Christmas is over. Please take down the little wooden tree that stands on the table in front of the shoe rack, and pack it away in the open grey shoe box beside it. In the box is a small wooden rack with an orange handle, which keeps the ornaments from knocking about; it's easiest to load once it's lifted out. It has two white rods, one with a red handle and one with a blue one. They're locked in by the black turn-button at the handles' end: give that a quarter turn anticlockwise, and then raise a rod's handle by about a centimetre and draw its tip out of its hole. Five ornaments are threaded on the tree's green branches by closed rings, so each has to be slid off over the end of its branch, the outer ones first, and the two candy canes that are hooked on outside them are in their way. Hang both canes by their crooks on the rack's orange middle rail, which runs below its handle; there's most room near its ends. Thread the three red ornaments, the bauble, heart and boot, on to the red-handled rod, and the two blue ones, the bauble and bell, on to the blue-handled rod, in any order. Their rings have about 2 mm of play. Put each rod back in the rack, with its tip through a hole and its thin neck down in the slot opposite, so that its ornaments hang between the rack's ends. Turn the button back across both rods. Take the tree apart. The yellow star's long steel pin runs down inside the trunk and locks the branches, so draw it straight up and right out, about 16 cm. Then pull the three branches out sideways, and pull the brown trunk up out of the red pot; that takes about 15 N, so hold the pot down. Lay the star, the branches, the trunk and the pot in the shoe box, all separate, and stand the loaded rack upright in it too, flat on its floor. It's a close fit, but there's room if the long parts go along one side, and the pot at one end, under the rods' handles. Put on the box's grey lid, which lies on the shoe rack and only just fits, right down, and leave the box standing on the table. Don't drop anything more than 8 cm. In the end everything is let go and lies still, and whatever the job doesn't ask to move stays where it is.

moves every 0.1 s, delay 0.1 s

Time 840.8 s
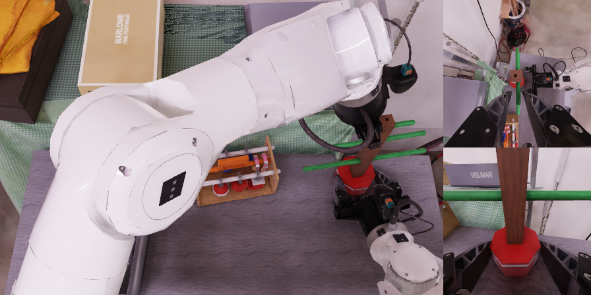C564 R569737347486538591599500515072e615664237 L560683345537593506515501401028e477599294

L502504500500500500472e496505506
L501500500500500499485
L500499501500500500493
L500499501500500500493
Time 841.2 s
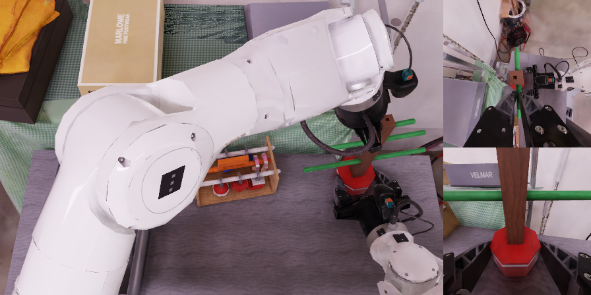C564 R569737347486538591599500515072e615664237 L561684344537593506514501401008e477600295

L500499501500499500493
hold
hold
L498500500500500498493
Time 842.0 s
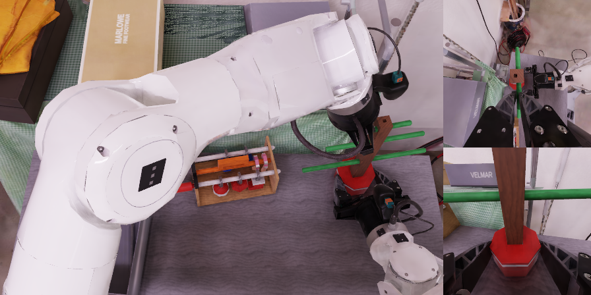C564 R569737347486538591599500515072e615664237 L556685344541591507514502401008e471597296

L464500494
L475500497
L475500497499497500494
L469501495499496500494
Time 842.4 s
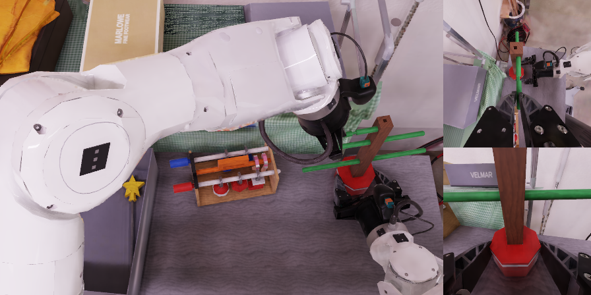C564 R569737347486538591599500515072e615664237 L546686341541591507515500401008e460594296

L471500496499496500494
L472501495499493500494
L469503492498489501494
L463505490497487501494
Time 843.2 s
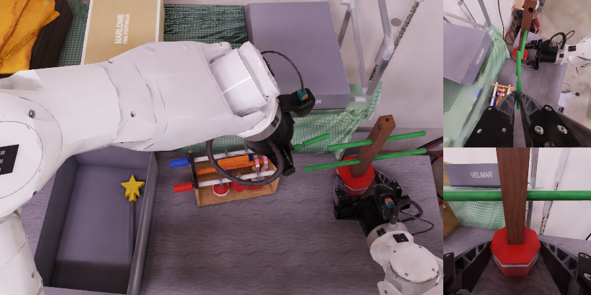C564 R569737347486538591599500515072e615664237 L522689336537592510538495408008e445587291

L475502494498492501494
L475502494498492500494
L470503492498489500494
L464505490497487501494e484491483
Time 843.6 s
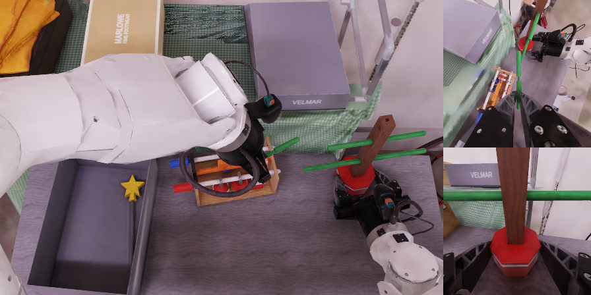C564 R569737347486538591599500515072e615664237 L510691333535593511551492414008e438585287

L476502493498492501494e491493488
L475502494498492501494
L470504492497489500494
L464505490497487500494
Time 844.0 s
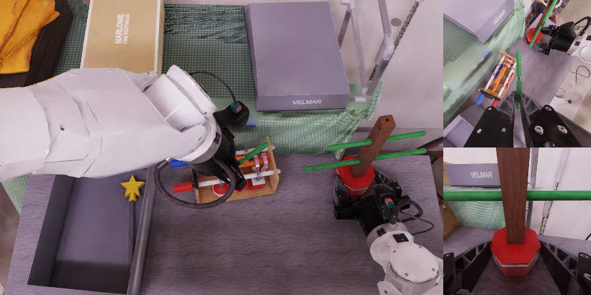C564 R569737347486538591599500515072e615664237 L499693330532594512562489423008e432583283

L476502493498491500494
L477502493498491501494
L470504492498489501494
L464505490497488501494
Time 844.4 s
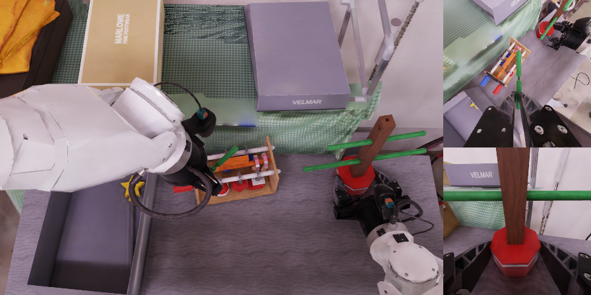C564 R569737347486538591599500515072e615664237 L488695327529595513573488433008e426582278

L477502493498492500494
L477502493498491500493
L470504491497489500493
L465505489497487501493
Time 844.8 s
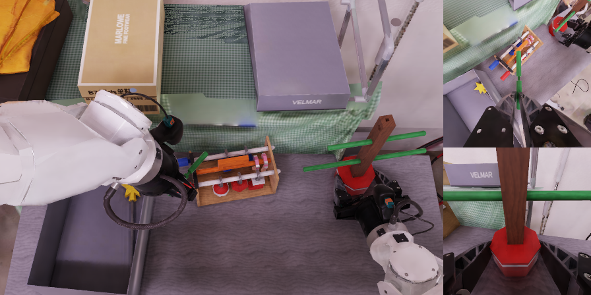C564 R569737347486538591599500515072e615664237 L476697324526596513582486444008e421581273

L477503493498491500493e493497488
L477503493498492500493
L470504492497489501493
L465505489497487501493
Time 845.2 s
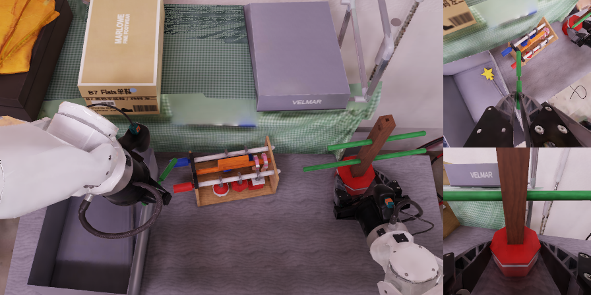C564 R569737347486538591599500515072e615664237 L465699321523596513589485457008e417581268

L477503493498492500493
L478506495498492500493
L471510495498490500493
L466513493498488499493
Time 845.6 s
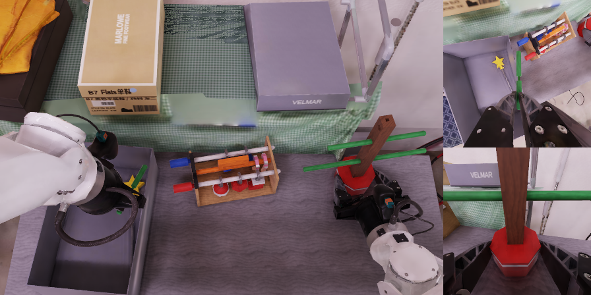C564 R569737347486538591599500515072e615664237 L454702318521597513594484469008e412582265

L479508496499492499493
L492517499499494496493
L496529501499494493493
L497530497497495494493
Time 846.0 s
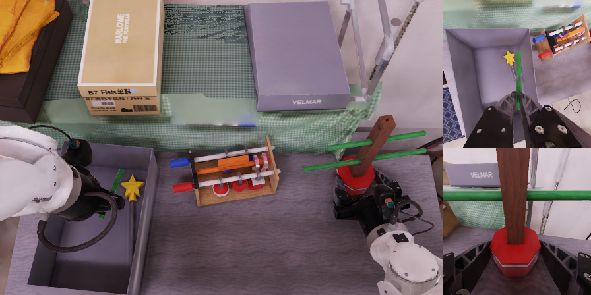C564 R569737347486538591599500515072e615664237 L448709319524596514596479479008e407586266

L503530496497496493493
L508533498499496491493
L509534496498496491493
L508531495497496492493e490525520
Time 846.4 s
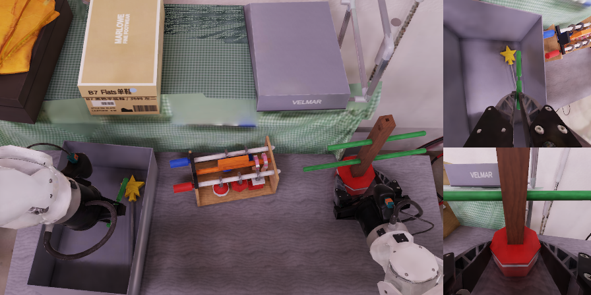C564 R569737347486538591599500515072e615664237 L450721318533593514594469484008e402595273

L508527497498497493493
L505524496498497495493
L505519497498498496493
L504515498499498496493
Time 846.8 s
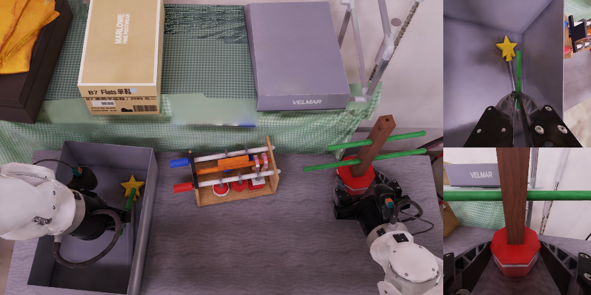C564 R569737347486538591599500515072e615664237 L453730317540591513591461489008e399603279

L503512499
L502510498
L502508499
L501508499
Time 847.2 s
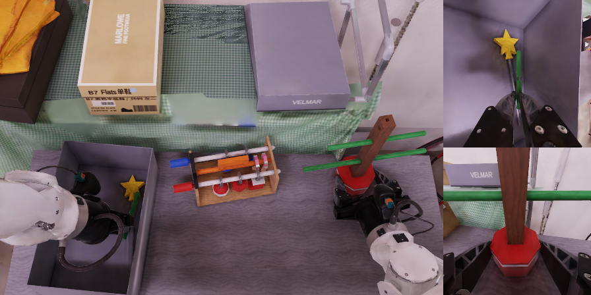C564 R569737347486538591599500515072e615664237 L454734317542590514591459490008e398607282

L501508499
L502508499
L501506499
L500503499
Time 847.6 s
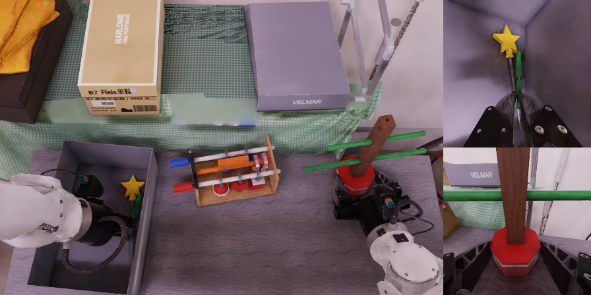C564 R569737347486538591599500515072e615664237 L455736317542590513591459490008e398609283

hold
hold
hold
L499500500500500500514
L500500500500500500512
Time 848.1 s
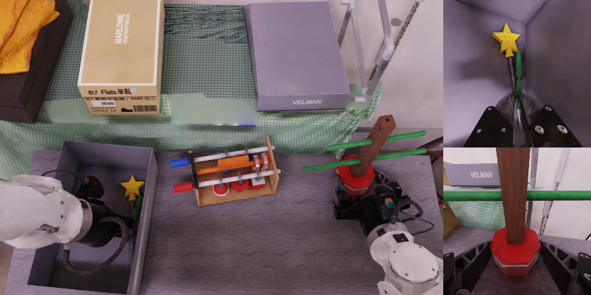C564 R569737347486538591599500515072e615664237 L455736317542590513591459490009e398609284

L500500500500500500509
hold
hold
hold
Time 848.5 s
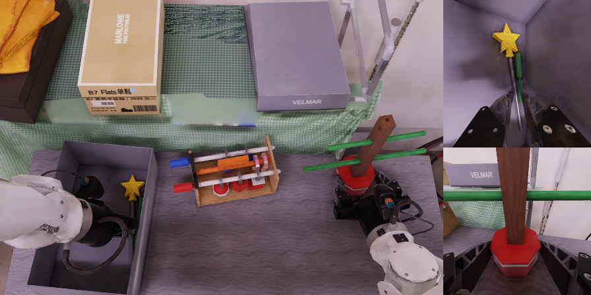C564 R569737347486538591599500515072e615664237 L455736317542590513591459490018e398607282

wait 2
L496477500499507500500
L492454499499515500500
L489441507502518500500
L488440507502517500500
L501450511504516501510
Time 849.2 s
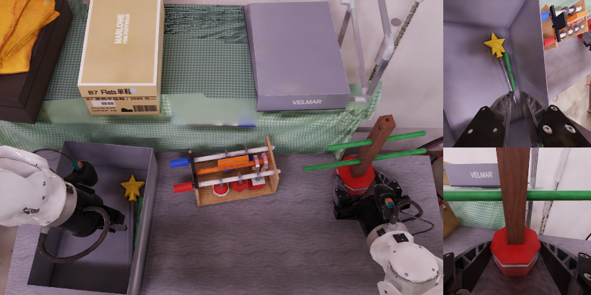C564 R569737347486538591599500515072e615664237 L452717315545589500585457470018e400597275

L514459514506515502510
L527475511505513502506
L532487512505510502500
L534494509505509501500
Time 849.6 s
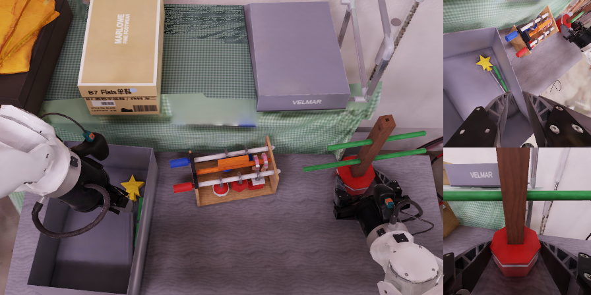C564 R569737347486538591599500515072e615664237 L461705320543590499579461453028e405591273

L522498504503506501500
L522498504502506501500e518494513
L529496507503508501500e523493516
L535494509504510502500
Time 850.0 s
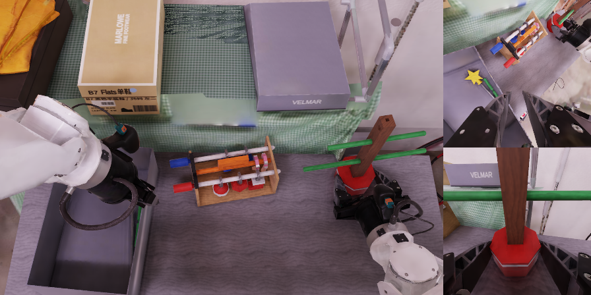C564 R569737347486538591599500515072e615664237 L472704322543590500574464443028e412589277

L522497505503507502500
L522498506503506501500
L529496508504507501500
L536495509505509501500
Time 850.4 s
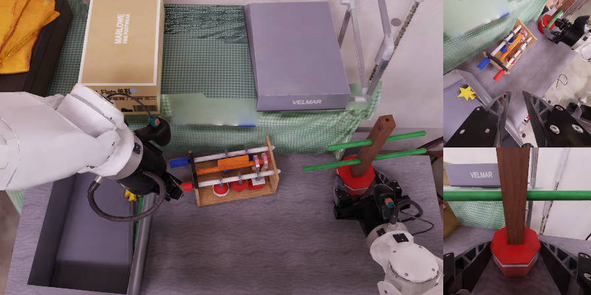C564 R569737347486538591599500515072e615664237 L483702325542591500569468435028e419588282

L523497506503507501500
L522498506502506502500
L529496508503508502500
L536495508505510501500
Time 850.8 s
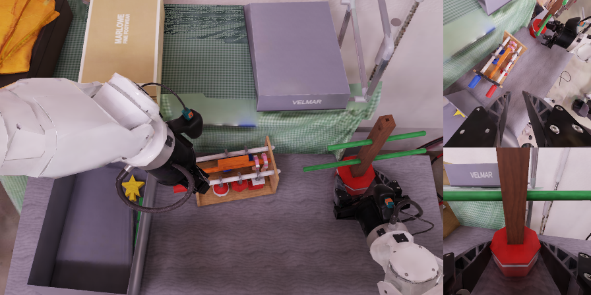C564 R569737347486538591599500515072e615664237 L494700328541591501562473427028e427587286

L523498505503506501500
L522498505503506501500
L529496508504508502500
L536495509504510502500
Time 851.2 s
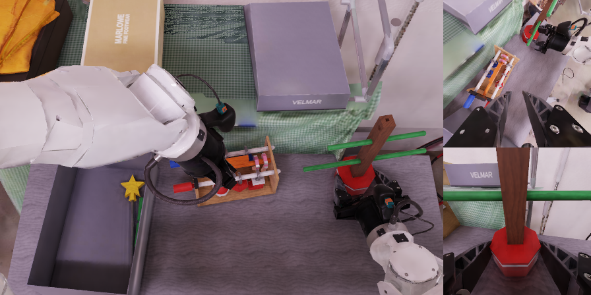C564 R569737347486538591599500515072e615664237 L505698331540591502555478419028e434587289

L524497505502506501500
L523498505503506501500
L529496507504508501500
L536495508504510501500
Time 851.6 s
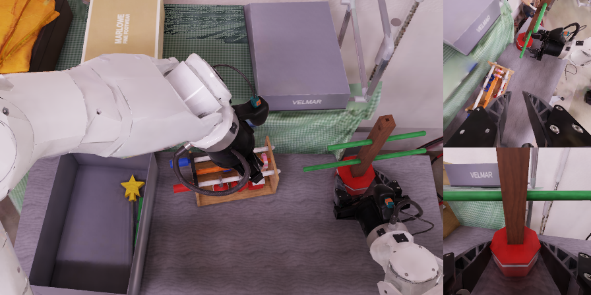C564 R569737347486538591599500515072e615664237 L516695334540592503547482413028e442588292

L523498505502506501500
L524498505503506501500
L530497507504508502500
L537495507504509502500
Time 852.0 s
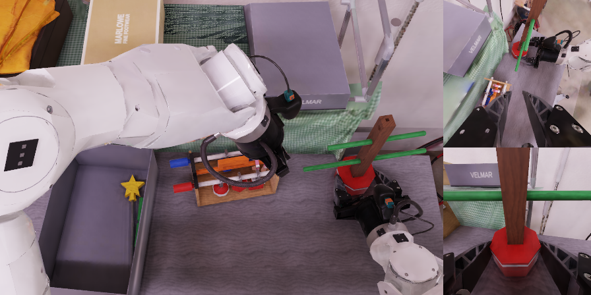C564 R569737347486538591599500515072e615664237 L527693337539592503538487408028e450590294

L524498504503506501500
L524498505503506501500
L529497507504508501500
L535496507504509501500
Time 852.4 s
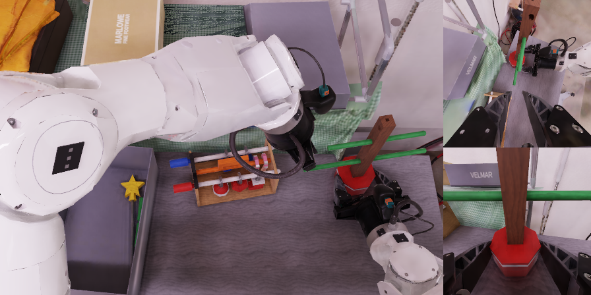C564 R569737347486538591599500515072e615664237 L538691340539592505529493405028e459592295

L524498504502506501500
L520499504502505501500
L518499504502505501500
L519499502502505501500
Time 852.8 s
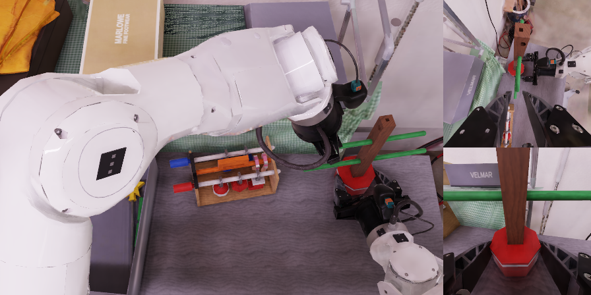C564 R569737347486538591599500515072e615664237 L547690342538592505521496402028e466595296

L515499502502504501500
L512500501501503501500
L510500501501502500500e501508506
L509500500501502500500e499509507
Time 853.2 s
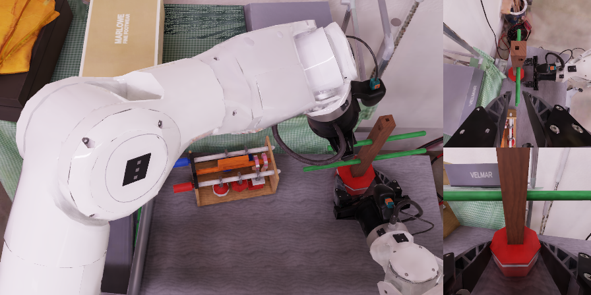C564 R569737347486538591599500515072e615664237 L552689343537593506517499401028e470598296

L508500500
L507499502501502500500
L508500501
L506501499
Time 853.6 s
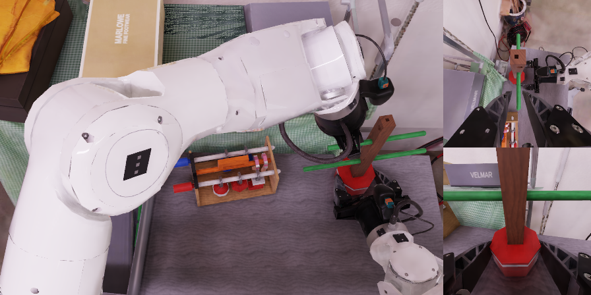C564 R569737347486538591599500515072e615664237 L555689344538592506515500401028e470600298

L503501498
L501501498e498503503
L501501498e498503503
hold
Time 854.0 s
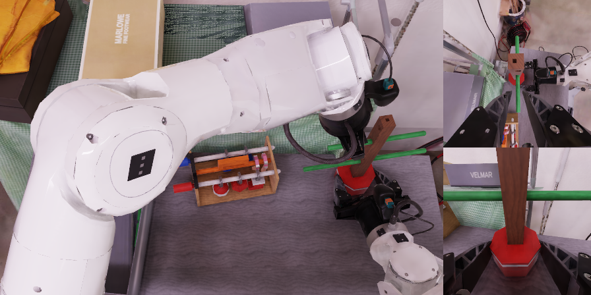C564 R569737347486538591599500515072e615664237 L556689343538592506515500401028e471600298

hold
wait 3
L503509501
L506518503
L508521502
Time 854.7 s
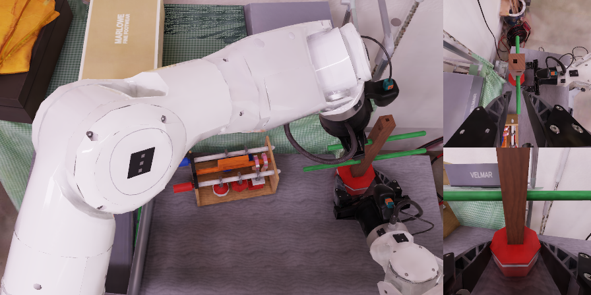C564 R569737347486538591599500515072e615664237 L557692344538592506515500401028e472602299

L508519500
L505511500501500501472
L502505500500500501472
L501501500500500500485e497504503
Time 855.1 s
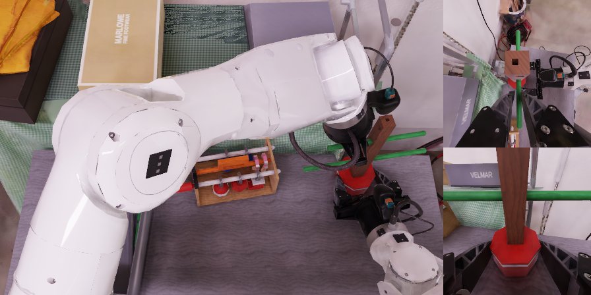C564 R569737347486538591599500515072e615664237 L559696344538592506515501401008e474606300

L500501500500500500493e496503503
L500501499500500500493
L499501500500500500493
hold
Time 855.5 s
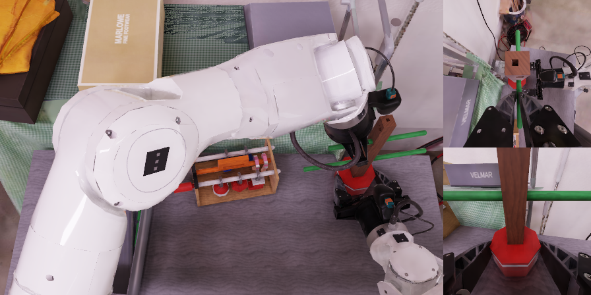C564 R569737347486538591599500515072e615664237 L559696344538592507515501401008e473606301

hold
L498501499500500498493
L496502499501500496493
L487502497
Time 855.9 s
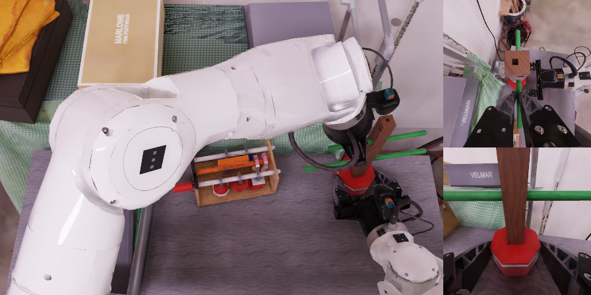C564 R569737347486538591599500515072e615664237 L559697344541591507515501401008e471606301

L479501495
L470501494e472492502
L465501495e468490501
R503500501 L460501495
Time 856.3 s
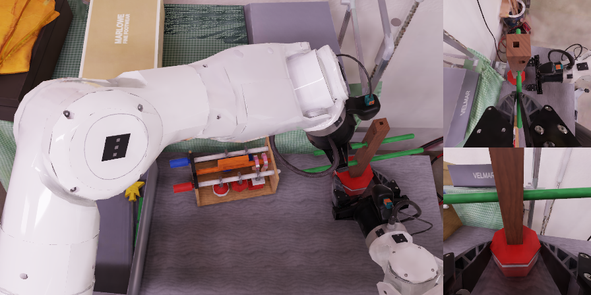C564 R568737347485538591599500516072e615664237 L549697342541591507514501401008e462602302

R503500501 L461500495
R503500501 L462500495
R503500501 L463499495
R502500501 L463498494499495500493
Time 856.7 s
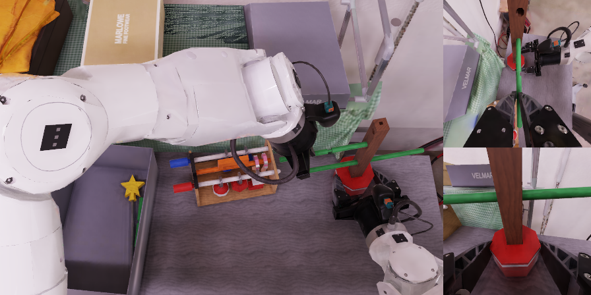C564 R568737347486538591599500515072e615664237 L534699339540591506514501401008e450598301

L464498492498490500493
L471497493498490500493
L471498492497489500493
L468498491497487500493
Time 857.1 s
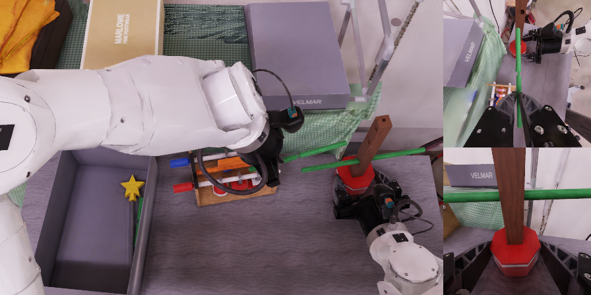C564 R568737347486538591599500515072e615664237 L521699336539592509528497404008e440594297

L469498491497488501493
L469497491497488501493e482489485
L467498490497487500493
L470498491498488500493
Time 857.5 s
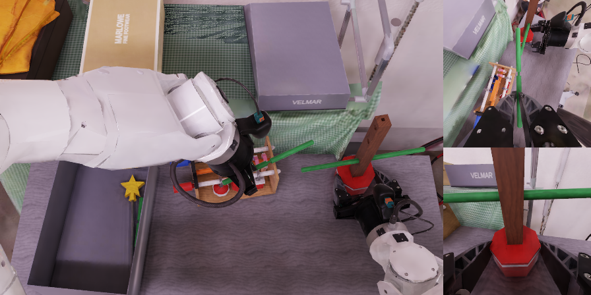C564 R568737347486538591599500515072e615663237 L507700332535593510545493411008e432591293

L470498491498488500493
L468498491497487500493
L471498492497487500493
L470498491497487500493
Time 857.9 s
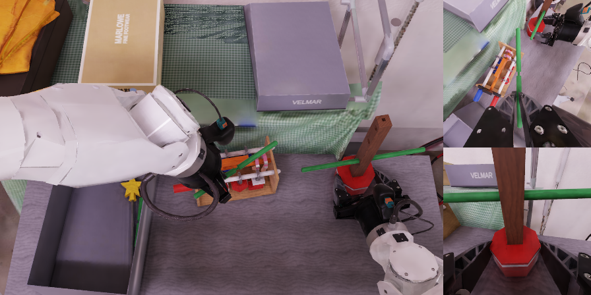C564 R568737347486538591599500515072e615663237 L495700328532594512560489421008e423589286

L467498490497487501493
L470498491498488501493
L471498491498488500493
L468498490497487500493
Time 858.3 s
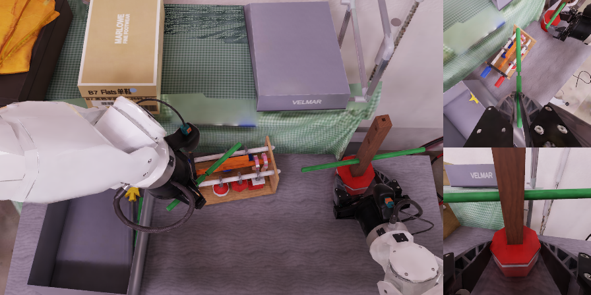C564 R568737347486538591599500515072e615663237 L482700323528595512573487433008e416588279

L471498491498487500493e486496478
L471498491498487500493e488496477
L468499491497487501493
L470498492497488500493
